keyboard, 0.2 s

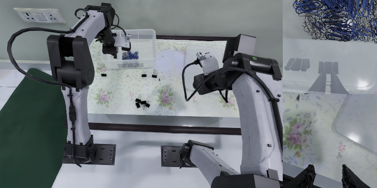R 219 499 243, -11 94 33, 95 0 31, 34. L -141 621 481, 7 99 8, 5 8 -100, 9. Camera 662, 0 93 38, 100 0 0

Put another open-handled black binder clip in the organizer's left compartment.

L> x5
